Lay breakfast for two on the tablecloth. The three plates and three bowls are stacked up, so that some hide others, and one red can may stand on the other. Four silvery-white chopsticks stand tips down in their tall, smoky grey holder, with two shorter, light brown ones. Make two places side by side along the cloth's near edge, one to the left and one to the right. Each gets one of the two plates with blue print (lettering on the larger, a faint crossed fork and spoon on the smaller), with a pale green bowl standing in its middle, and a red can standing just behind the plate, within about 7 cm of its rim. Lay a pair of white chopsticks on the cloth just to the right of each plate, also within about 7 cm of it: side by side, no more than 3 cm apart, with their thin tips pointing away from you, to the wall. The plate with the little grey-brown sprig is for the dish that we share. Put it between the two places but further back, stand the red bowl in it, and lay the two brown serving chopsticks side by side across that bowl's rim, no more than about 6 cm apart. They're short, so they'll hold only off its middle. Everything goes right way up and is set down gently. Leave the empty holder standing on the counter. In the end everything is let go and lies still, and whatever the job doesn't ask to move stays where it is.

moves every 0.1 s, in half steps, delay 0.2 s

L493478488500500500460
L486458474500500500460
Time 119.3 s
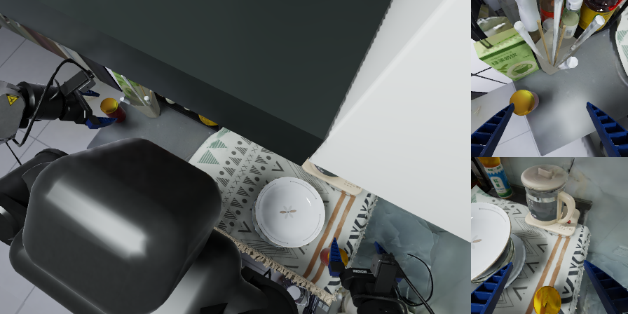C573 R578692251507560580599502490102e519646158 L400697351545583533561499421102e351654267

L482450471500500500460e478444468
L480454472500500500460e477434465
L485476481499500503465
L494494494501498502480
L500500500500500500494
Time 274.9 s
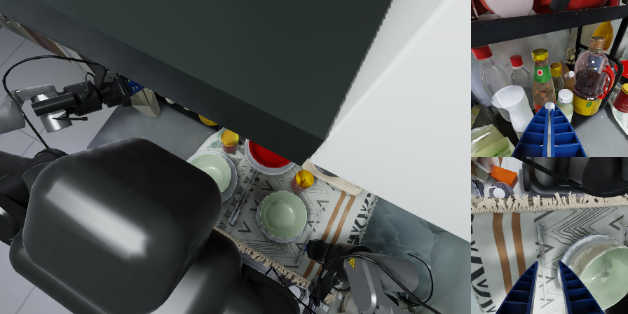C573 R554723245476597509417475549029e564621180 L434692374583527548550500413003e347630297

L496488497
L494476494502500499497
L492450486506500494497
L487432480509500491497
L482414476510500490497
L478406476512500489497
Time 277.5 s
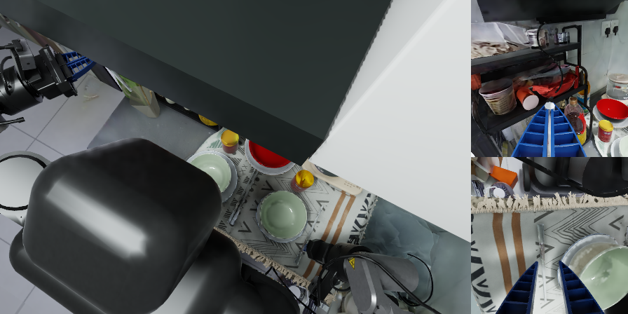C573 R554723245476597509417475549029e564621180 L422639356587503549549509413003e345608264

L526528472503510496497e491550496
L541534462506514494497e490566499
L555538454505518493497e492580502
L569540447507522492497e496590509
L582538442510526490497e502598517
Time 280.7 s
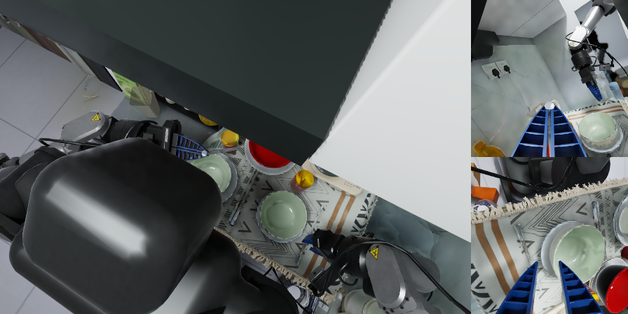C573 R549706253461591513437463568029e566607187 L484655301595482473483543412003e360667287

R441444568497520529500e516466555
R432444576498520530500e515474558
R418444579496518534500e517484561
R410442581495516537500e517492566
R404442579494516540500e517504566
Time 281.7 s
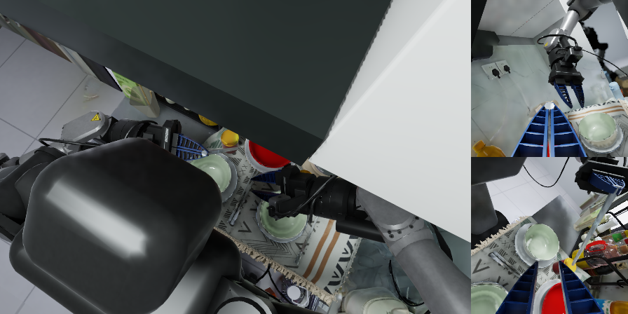C573 R507674290418551526495448585029e574601215 L484655301595482473483543412003e360667287

R445450546490512533500e505526531
R459458538494510526500e503522523
R473468526494506519500e502518517
R485482515497504511500e501512511
R496494509e500506504
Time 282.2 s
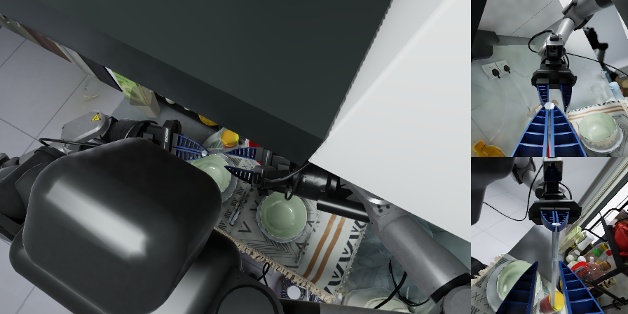C573 R493662301410530531516456588029e575606222 L484655301595482473483543412003e360667287

hold
hold
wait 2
R495502503
R488504507
R485506506
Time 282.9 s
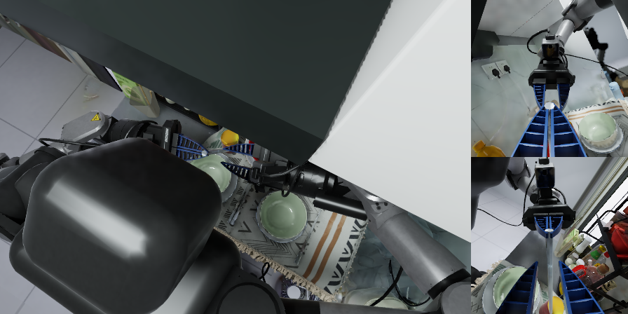C573 R493661302410528532518456588029e576608224 L484655301595482473483543412003e360667287

R485506506
R487504505
R490502503
R492502502501498502495
R490504503501498502495
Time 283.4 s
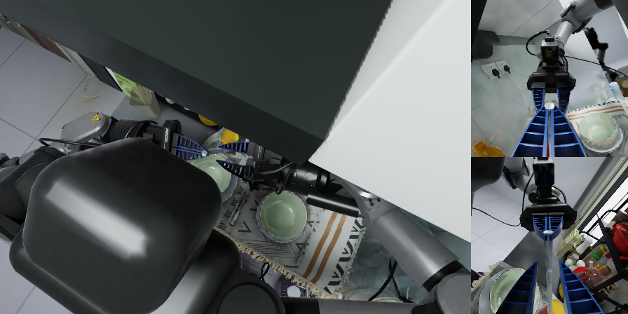C573 R489663304410528532517456588029e576609226 L484655301595482473483543412003e360667287

R494504506
R494504506
R496504505
R496502505
R495502503
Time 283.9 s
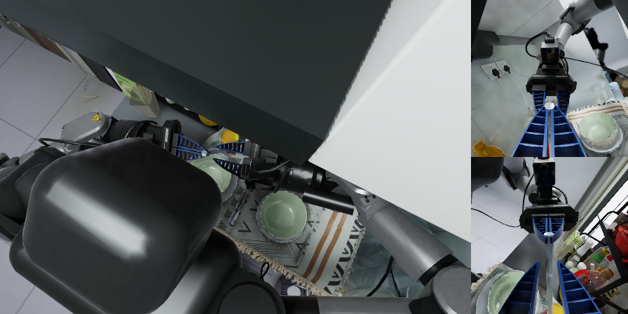C573 R487664304409528531517456588025e576610228 L484655301595482473483543412003e360667287

R493502504
R493502504
R492502502
R496502502
R496500502
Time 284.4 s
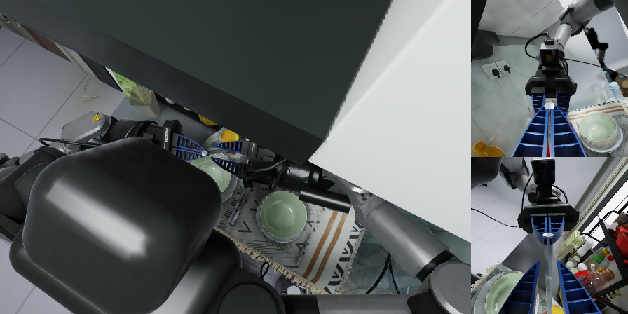C573 R486664305409528531517456588025e576611229 L484655301595482473483543412003e360667287

R495500503
R493502504
R492502502
R496500500498500501475
R498500501498500501475
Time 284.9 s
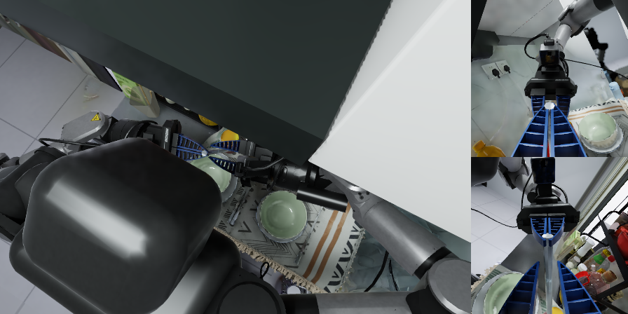C573 R485665306409528531517456588025e575611230 L484655301595482473483543412003e360667287

R500500500500500500488
hold
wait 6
L500500500500500500518
L500500500500500500518
L500500500500500500513
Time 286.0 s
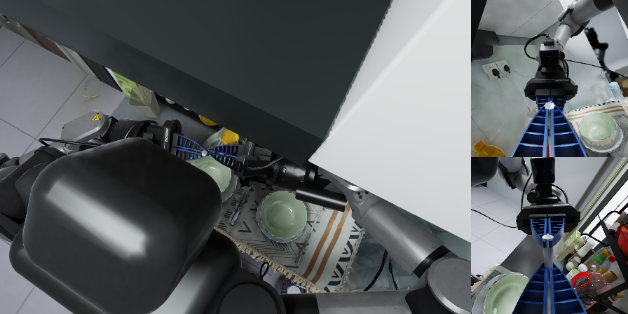C573 R484665306409528531517457588003e575611231 L484655301595482473483543412012e360667287

hold
hold
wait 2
L494502501
L490502503
L489504506
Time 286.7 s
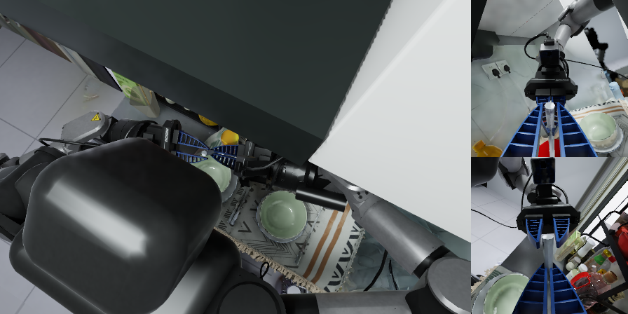C573 R484665306409528531517457588003e575611231 L484655300594482472482544412019e360667287

L489504506
L489504506
L491502505
L493502504
L495502503
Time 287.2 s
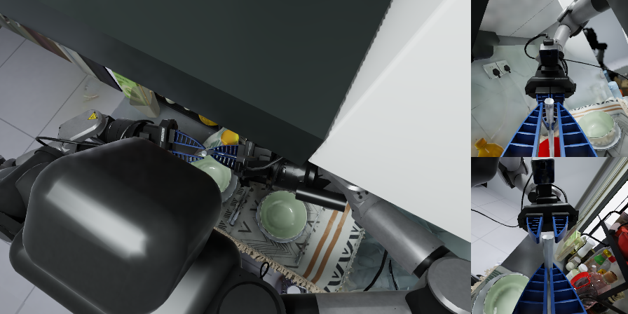C573 R484665306409528531517457588003e575611231 L481656301594482472482544412019e359666285

L495502503
L493502504
L493502504
L495502503
L495502503
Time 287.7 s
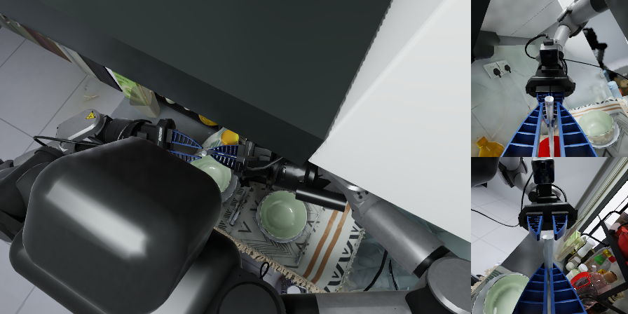C573 R484665306409528531517457588003e575611231 L480656302594482472482544412019e359666284

L495502503
L494502506
L493502504
L495502503
L495502503
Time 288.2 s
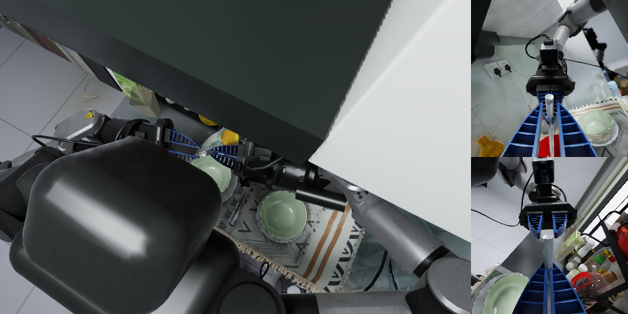C573 R484665306409528531517457588003e575611231 L479656302594482472482544412019e358665284

L495502503
L495502503
L497500504
L497500504
hold
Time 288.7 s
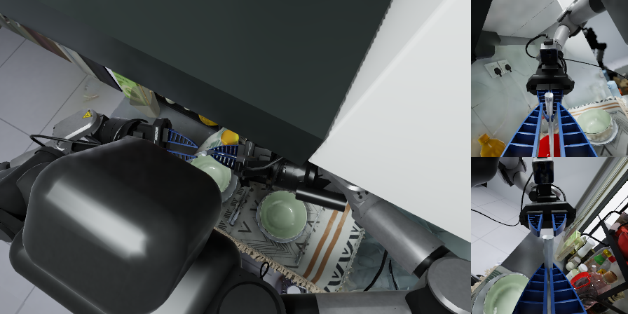C573 R484665306409528531517457588003e575611231 L478656302595482473482544412019e358665283

hold
hold
L495510516495496503500e497496499
L484534559486484508500e491488496
L461568612475468513500e485480490
L429598654467454518500e480472484
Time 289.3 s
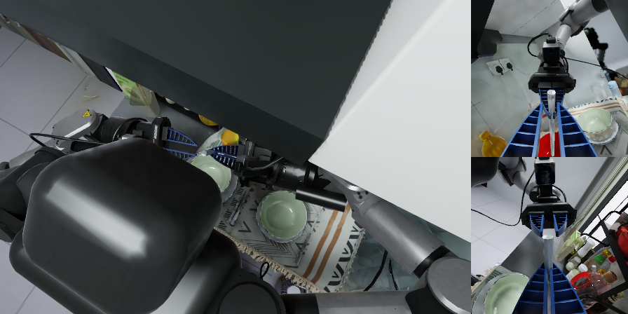C573 R484665306409528531517457588003e575611231 L476659307596483478486539409019e357663282

L391620677463444520500e476468481
L355632681464436522500e476464481
L328630666468436524500e478464480
L321612635474442523500e482466483
L342582599483452518500e484472488
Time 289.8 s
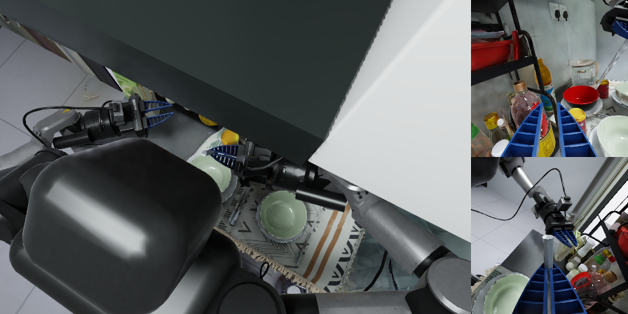C573 R484665306409528531517457588003e575611231 L447688350595500530530511405019e352657279

L396550556489470513500e491482491
L457520521496488505500e496492497
L491504505
hold
hold
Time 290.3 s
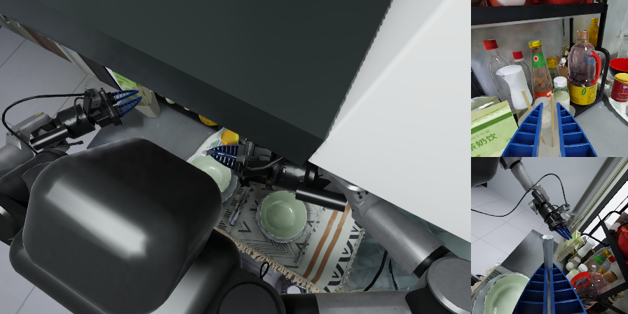C573 R484665306409528531517457588003e575611231 L424699364585512551550507414019e349652277

hold
R504504498501500497497e501498497
R514516492502498492497e501492493
R530532484506496481497e500482487
R548546474508494473497e498474480
R564554468510492467497e496466472
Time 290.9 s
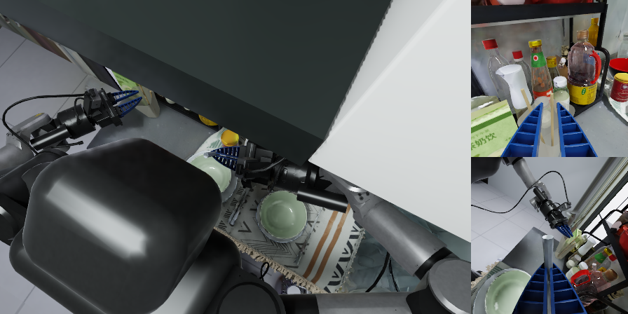C573 R489670303411535530511453587003e575608228 L424699364585512551550507414019e349652277

R581562456510490460497e495464466
R600566450510490456497e494462455
R613564444511488453497e492464447
R622562436508486452497e489468442
R627558429508486452497e488474436
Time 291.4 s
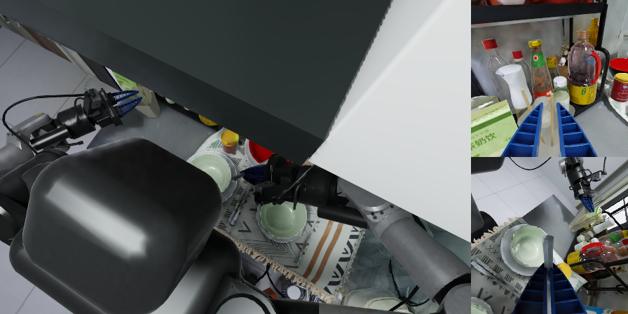C573 R510685293425561527485445583003e574602219 L424699364585512551550507414019e349652277

R629556423508488455497e485482431
R623554416505488459497e486492428
R611552411502486462497e484504429
R597552411502484465497e485516431
R579554414500484470497e485524435
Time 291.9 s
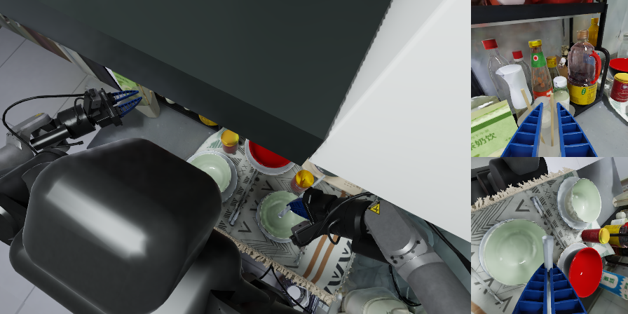C573 R543700271452585522453454575003e571599203 L424699364585512551550507414019e349652277

R559558416498482476497e486534441
R543560424498480480497e487546446
R530562438501476481497e489556451
R513560452500480487497e491556462
R500554466501480490497e492552473
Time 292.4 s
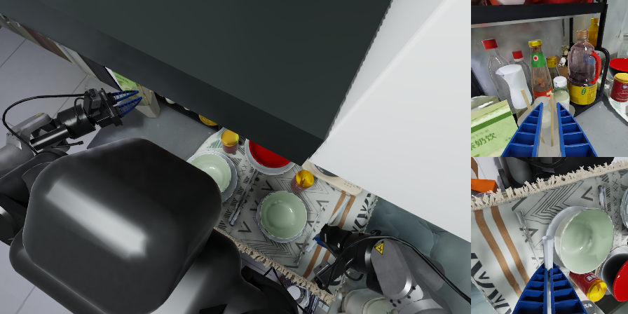C573 R559715251470594514431468565003e568606189 L424699364585512551550507414019e349652277

R491550475501478493497e494548481
R488544482499482494497e496544488
R488536491502484495497e496536493
R486526496502488499497e497526495
R490514499502492499497e499516498
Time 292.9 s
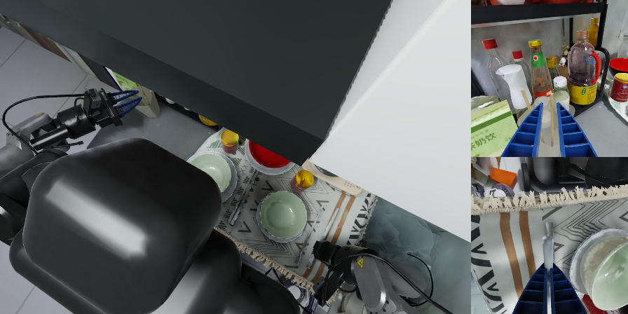C573 R558728244475596509418474551003e566618183 L424699364585512551550507414019e349652277

R498506501e500506500
hold
hold
hold
hold
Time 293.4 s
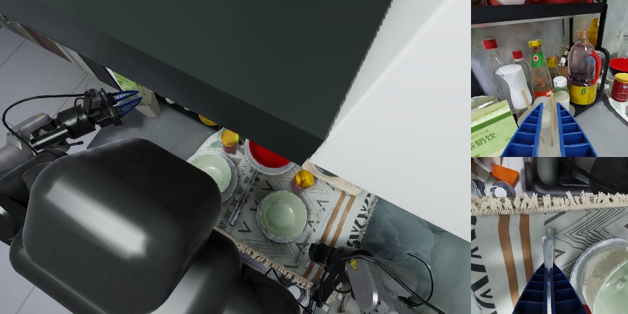C573 R557729243476597509417474549003e566621183 L424699364585512551550507414019e349652277

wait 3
R500512500
R500524500
R500530500
R500522500
R500522500
R502526499
